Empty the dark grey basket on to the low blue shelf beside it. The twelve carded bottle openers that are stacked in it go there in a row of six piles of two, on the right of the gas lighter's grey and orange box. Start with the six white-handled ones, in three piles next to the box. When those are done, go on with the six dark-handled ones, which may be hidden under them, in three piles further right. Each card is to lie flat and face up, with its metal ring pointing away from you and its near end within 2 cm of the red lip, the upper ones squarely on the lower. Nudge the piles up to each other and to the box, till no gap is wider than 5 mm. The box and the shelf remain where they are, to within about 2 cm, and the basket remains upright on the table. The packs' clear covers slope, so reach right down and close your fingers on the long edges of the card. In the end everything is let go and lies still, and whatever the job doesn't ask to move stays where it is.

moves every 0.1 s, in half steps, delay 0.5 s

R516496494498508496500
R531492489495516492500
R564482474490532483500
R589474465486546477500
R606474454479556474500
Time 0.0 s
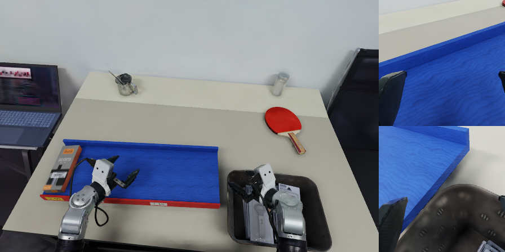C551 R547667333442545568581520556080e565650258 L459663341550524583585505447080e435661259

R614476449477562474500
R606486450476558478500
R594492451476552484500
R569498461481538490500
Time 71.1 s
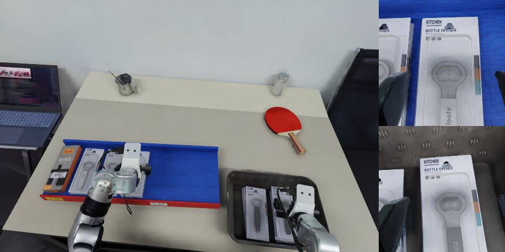C551 R588676317513572569598500482077e574640244 L465670341494573568599512496074e444651283

L502498500505502506500
hold
hold
hold
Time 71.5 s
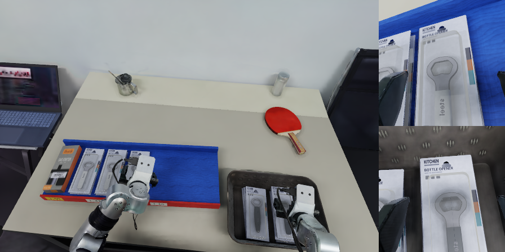C551 R588676317513572569598500482077e574640244 L467670338484558580592537491078e445655280

L494510499500496504500
L488522497501492508500
L484530498501488512500
L484532498501488512500
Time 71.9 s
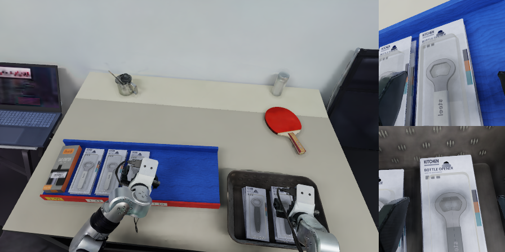C551 R588676317513572569598500482077e574640244 L468669338484555582591541491079e445656279

L490520499501492508500
L496510500
L486510497
L476510496
L468510497e486506483
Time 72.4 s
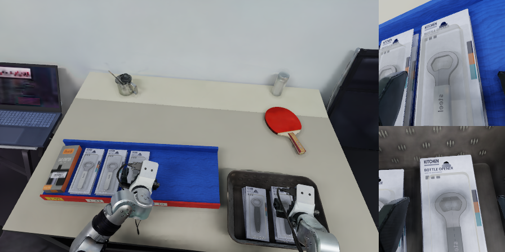C551 R588676317513572569598500482077e574640244 L466673338478553582589545495079e445657278

L463510495e484506481
L457510496
L455510496496498504500
L457510494
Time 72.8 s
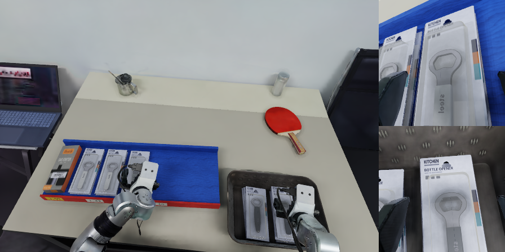C551 R588676317513572569598500482077e574640244 L465673338475551582588547498079e445657277

L457510494
L455510494494498505500
L455510494494498505500
L457512494496498504500
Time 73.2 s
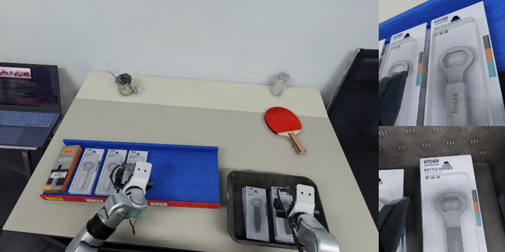C551 R588676317513572569598500482077e574640244 L460673338476551582589546498079e442657275

L457512494
L467510495496498504500
L477512494494496505500
L495504492494496505500
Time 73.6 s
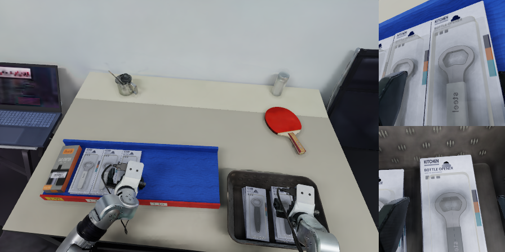C551 R588676317513572569598500482077e574640244 L454673339476551583589546497079e437655273

L509498491494496505500
L517492492494498503500
L526490496
L514490499
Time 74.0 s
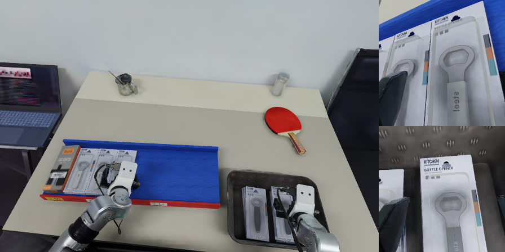C551 R588676317513572569598500482077e574640244 L450673339477551583589546497079e434654272

L504492500
L496496500
L496496502
L498496502
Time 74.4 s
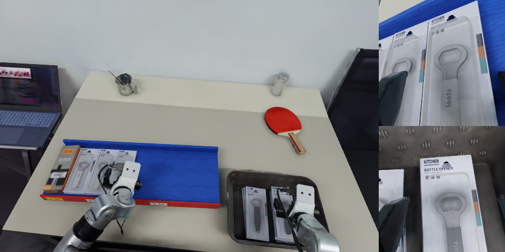C551 R588676317513572569598500482077e574640244 L453673338475552581588548497079e436655273

L498496502
hold
hold
hold
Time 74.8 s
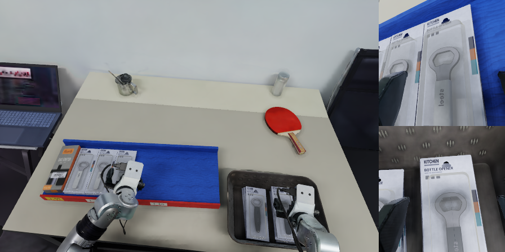C551 R588676317513572569598500482077e574640244 L454672337475553581588548496079e438655274

hold
hold
R500514496500494500500
R497528490500488500500
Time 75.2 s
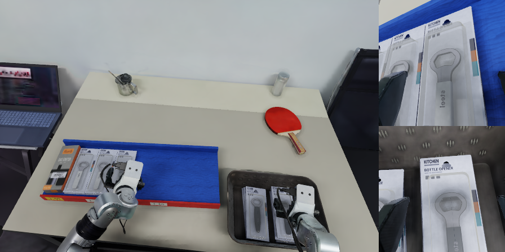C551 R588676317513572569598500482077e574640244 L454672338475552581588547497079e438655274

R499540490500488500500
R499546494500492500500
R500542498
R500538498
R502524498
R500514498
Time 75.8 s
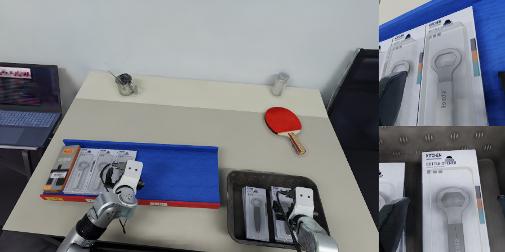C551 R587679316509572569599501486077e574641242 L454672338474552581588548497079e438655274

R498506500498498500495
R498506500498498500495
R498506498498500500491
R500504498500500500491
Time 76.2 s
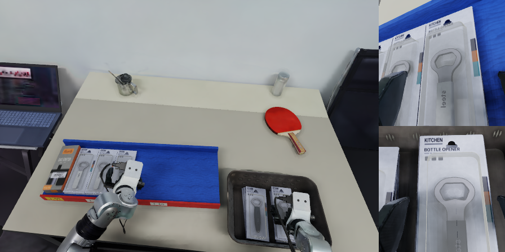C551 R587685316508571570599501488077e573643242 L454672338474552581588548497079e438655274

R498502500500500500491
R498502500500500500491
R498502500500500500495
R498500500500500500495
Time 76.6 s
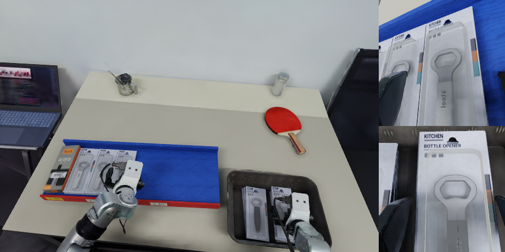C551 R587686316507572569599501489072e573643242 L454672338474552581588548497079e438655274

R498480500500500500495 L498482500501500492500
R498458500500500500506 L496462500500500484500
R500420500 L480446506499500474500
R500392502 L465438511501502468500
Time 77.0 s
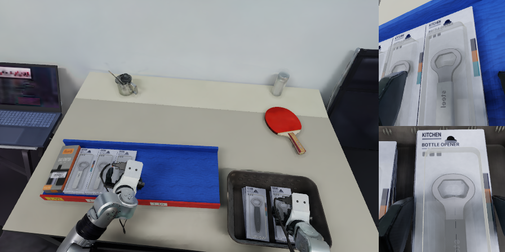C551 R587686315507572569599500489068e573643242 L454672338474552581588548497079e438655274

R494396503 L441450518501502470500
R488410505 L428464523499502474500e442448479
R471438511504500504500 L404470529499500474500e439440472
R455458516 L389470535499498472500
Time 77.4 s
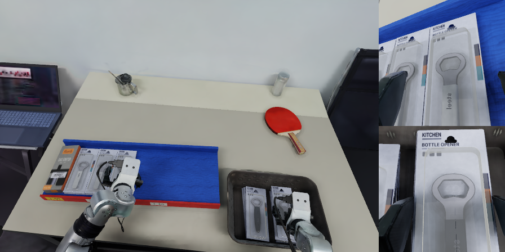C551 R587683315508572568599500489068e573641242 L453668338477554581591542498079e437654275

R424476529506498501500 L389470537501498472500
R405488537508496499500 L393472534502498476500
R376498546508496499500 L418478526502498482500
R360500552508496497500 L439488518501498488500
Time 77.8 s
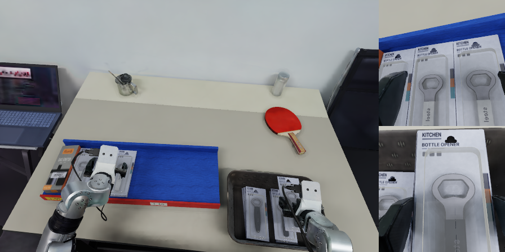C551 R586666316508572569599499489068e576635244 L443659341487557581596527496079e430646274

R346500553508494499500 L467496507499498494500
R350502549508496497500 L480498502
R347506543 L490500499
R347506539502498496500 L492496501
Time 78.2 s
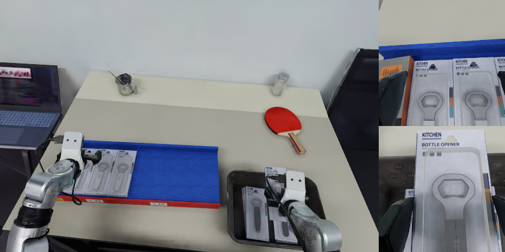C551 R570662324508568573599501489068e572641252 L423653348496558581599510497079e422636271

R344508533 L492496501
R350512529495500494500 L492496499
R349514523493500495500 L494498499
R351514518491500495500
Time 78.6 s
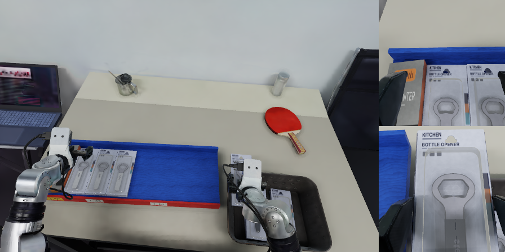C551 R546661333506563577600501492068e562648264 L420653349498559581600507498079e422633271

R350514512489500495500
R352514510489500493500
R368516509489500495500
R386516507491500495500
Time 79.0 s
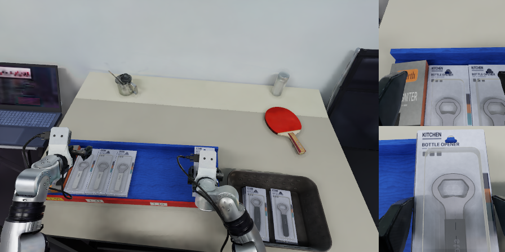C551 R516662339503564577600502495068e544651277 L419653349497559581600507498079e422633271

R422512507495502494500
R446510505497502494500
R476506504
R488500501
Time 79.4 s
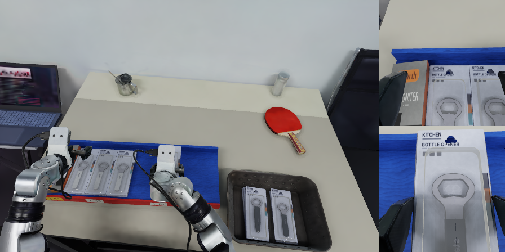C551 R485664341501570572600502497068e522644283 L419653349497559581600508498079e422633271

R494494503
R492490501
R490490501504496500500
R490488499504496500500
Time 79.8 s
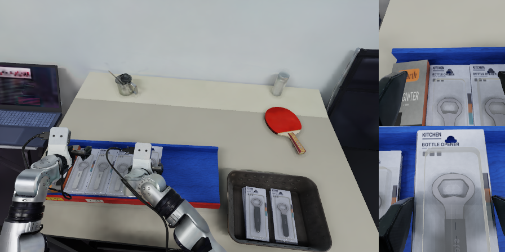C551 R475666342504572569600500495068e511637284 L419653349497559581600508498079e422633271

R490490499
R494494499
R496496500
hold
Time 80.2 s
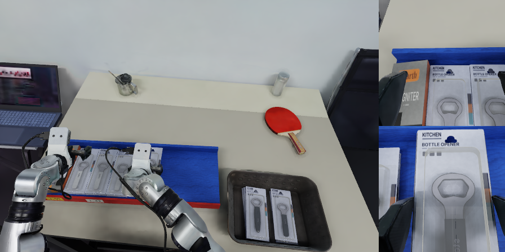C551 R475667342505573568600499494068e510636284 L419653349497559581600508498079e422633271

hold
hold
hold
R500526500
